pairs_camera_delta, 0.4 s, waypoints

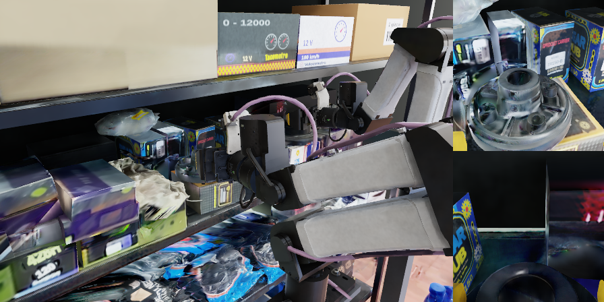R 214 -108 1067, -71 -13 69, 70 -23 67, 75. L -6 10 732, -37 -19 91, 93 -12 35, 76. Camera 420, 0 -94 -34

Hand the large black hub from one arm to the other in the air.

R: position x=-1 y=+0 z=-1 rotation rx=-0.2 ry=-0.2 rz=-0.1 grip=-39 | L: position x=-1 y=+1 z=+0 rotation rx=-0.5 ry=-0.1 rz=-0.1 grip=+18
